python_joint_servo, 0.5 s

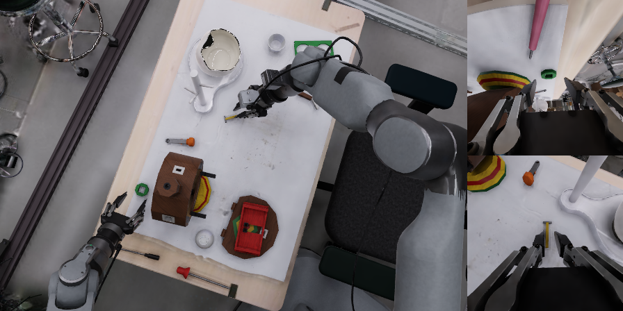R joints 43 37 -137 58 91 15 -48, 552 -450 32, 36 45 -82, 78 -62 1, 22. L joints -26 -72 96 -63 96 -8 -24, 624 -70 37, 23 -68 -70, 95 32 0, 56. Camera 399 -233 1037, 8 -11 -99, -78 -62 1
right.servo_j([0.754, 0.637, -2.383, 1.014, 1.589, 0.266, -0.830])
right.gripper.move(0.022)
left.servo_j([-0.452, -1.264, 1.671, -1.105, 1.674, -0.138, -0.425])
left.gripper.move(0.056)

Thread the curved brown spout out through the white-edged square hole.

right.servo_j([0.754, 0.645, -2.385, 1.046, 1.603, 0.233, -0.788])
